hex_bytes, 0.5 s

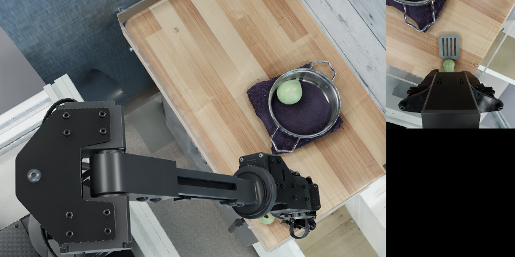R 105 739 75, 1 100 -1, 83 -2 -55, 39. Camera 770, 0 97 24, 100 0 0

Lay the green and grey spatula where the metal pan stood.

7E98118597DC817807FFF
